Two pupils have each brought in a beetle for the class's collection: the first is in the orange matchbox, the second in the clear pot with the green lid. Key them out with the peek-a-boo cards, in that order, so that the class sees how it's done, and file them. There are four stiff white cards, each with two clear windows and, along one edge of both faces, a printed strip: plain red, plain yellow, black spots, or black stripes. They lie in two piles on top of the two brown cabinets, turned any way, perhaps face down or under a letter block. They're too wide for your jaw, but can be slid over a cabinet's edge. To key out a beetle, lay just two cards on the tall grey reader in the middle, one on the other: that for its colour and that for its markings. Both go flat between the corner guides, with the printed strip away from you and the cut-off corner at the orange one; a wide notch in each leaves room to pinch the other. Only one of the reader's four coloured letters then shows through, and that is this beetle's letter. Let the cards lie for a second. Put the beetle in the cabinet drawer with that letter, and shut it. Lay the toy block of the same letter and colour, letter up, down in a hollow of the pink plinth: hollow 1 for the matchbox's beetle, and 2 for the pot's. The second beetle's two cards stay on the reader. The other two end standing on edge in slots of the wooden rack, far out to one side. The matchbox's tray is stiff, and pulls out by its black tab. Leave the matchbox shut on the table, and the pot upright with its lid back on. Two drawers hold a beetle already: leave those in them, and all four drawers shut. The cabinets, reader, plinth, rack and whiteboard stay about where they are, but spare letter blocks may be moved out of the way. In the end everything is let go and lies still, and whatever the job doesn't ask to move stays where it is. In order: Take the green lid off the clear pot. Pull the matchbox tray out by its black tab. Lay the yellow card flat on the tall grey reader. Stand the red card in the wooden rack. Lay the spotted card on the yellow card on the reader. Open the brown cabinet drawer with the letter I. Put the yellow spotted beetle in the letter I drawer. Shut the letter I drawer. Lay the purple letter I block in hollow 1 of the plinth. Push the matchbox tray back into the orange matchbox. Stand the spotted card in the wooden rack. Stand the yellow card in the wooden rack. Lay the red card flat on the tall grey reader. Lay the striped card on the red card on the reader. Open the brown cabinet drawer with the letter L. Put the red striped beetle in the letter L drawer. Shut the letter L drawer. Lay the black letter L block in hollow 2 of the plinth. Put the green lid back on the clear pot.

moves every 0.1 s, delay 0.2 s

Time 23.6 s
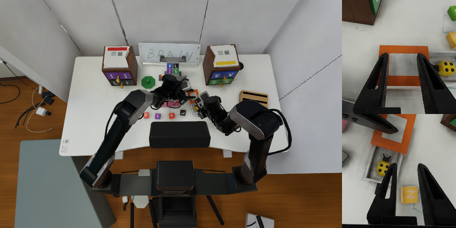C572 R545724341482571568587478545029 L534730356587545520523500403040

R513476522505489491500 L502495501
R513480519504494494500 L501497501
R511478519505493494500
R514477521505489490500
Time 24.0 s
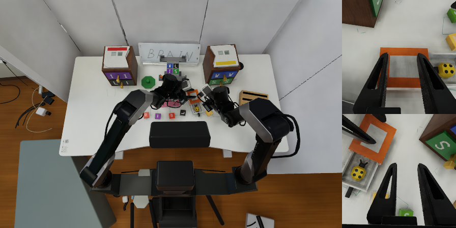C572 R550716348481569570577467554029 L534729356587544520523500403040

R512481518504494494500
R512479519505493495500
R515478521505488491500
R514482517504494494500
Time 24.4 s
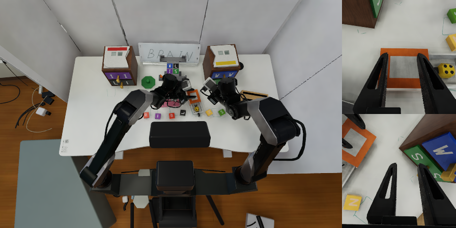C572 R554709355479567571566456561029 L534729356587544520523500403040

R513481518505493494500
R515481521505488490500
R521477528507488489500
R520477528507488490500
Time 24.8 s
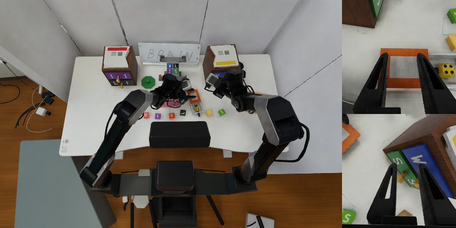C572 R559702362476566571549445568029 L534729356587544521523500403040

R514488517504494494500
R514489518504494494500
R517488521505488491500
R524485529507488490500
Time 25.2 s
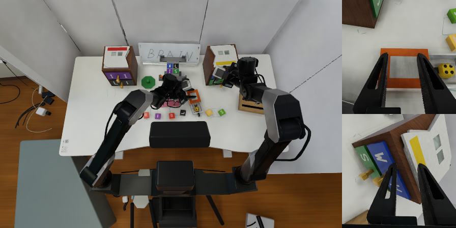C572 R565695370473563573532434568029 L534729356587544521523500403040

R524487529507488490500
R523492529507488490500
R525494530508488491500
R526499530508488491500
